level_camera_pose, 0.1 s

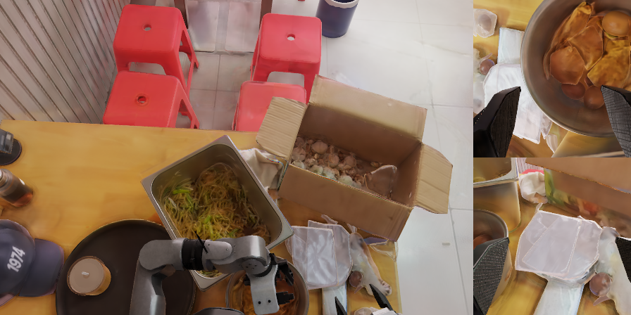R 276 923 94, -32 26 91, 95 5 31, 82. L 97 913 109, 35 90 -24, -93 34 -12, 63. Camera 1092, 1 91 42, 100 -1 0
R569731273468526591595505531082 L524728277535590476407534488063

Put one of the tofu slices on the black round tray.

L528734276520597487405523521062
